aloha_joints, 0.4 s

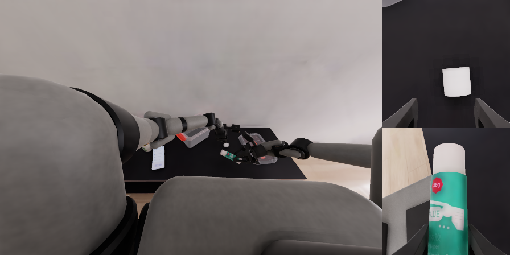R joints -43 76 -77 -105 51 -5 -53, 335 -150 133, -7 86 -50, 88 -18 -44, 29. L joints -45 4 -67 -68 0 23 -46, 505 -146 69, 0 -50 -87, -97 21 -11, 43. Torso joints 280. Base. Camera 61 60 623, 70 2 -72, 4 -100 0
[-0.780, 0.071, -1.166, -1.184, 0.001, 0.408, -0.803, 0.48, -0.750, 1.333, -1.347, -1.833, 0.886, -0.082, -0.928, 0.32, 0.280, 0.000, 0.000, 0.000]

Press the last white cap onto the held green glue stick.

[-0.780, 0.071, -1.165, -1.184, 0.001, 0.408, -0.803, 0.49, -0.752, 1.336, -1.353, -1.833, 0.891, -0.080, -0.930, 0.00, 0.280, 0.000, 0.000, 0.000]
